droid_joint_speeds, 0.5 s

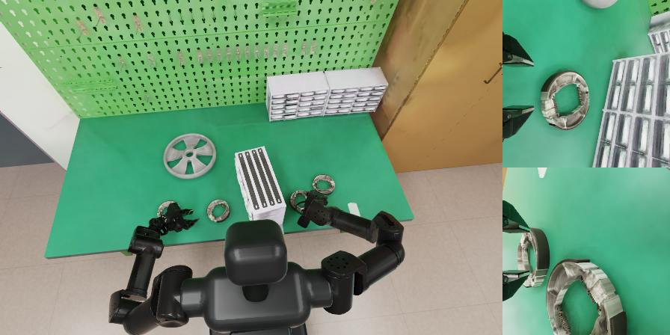R joints -48 -59 87 -103 70 15 67, 487 -347 66, 54 -39 -74, 59 80 1, 45. L joints 12 42 -2 -97 12 15 -52, 422 273 62, 45 -68 -58, -84 -55 0, 45. Camera -119 5 1371, 52 -2 -85, -6 -100 -2

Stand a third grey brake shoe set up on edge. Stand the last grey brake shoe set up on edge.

[-0.01, -0.16, 0.06, -0.18, 0.17, -0.24, -0.24, 0.57, -0.06, -0.10, -0.18, -0.21, -0.09, 0.21, 0.10, 0.57]
